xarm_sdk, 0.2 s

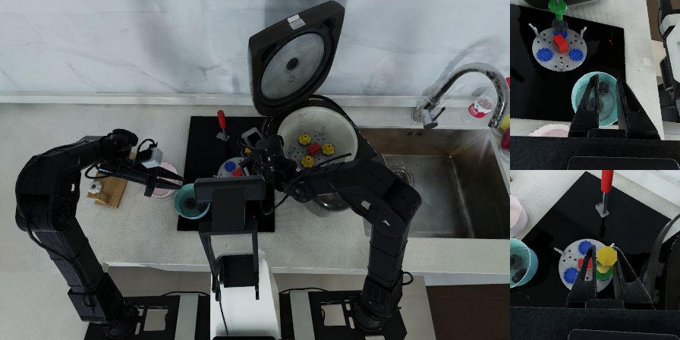R 384 -27 383, 68 43 -59, 54 -84 -1, 17. L 302 167 377, -12 -86 -49, -98 2 20, 17. Camera 20 -43 1116, 39 0 -92, -3 -100 -1
right.set_servo_cartesian([383.7, -26.9, 383.1, -179.5, -53.8, 31.9])
right.set_gripper_position(142)
left.set_servo_cartesian([302.3, 167.3, 377.3, 157.8, -58.0, -71.9])
left.set_gripper_position(144)

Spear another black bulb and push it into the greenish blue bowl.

right.set_servo_cartesian([368.9, 6.6, 415.4, -172.0, -55.2, 28.3])
right.set_gripper_position(0)
left.set_servo_cartesian([302.4, 167.3, 377.2, 157.8, -58.0, -71.9])
left.set_gripper_position(133)
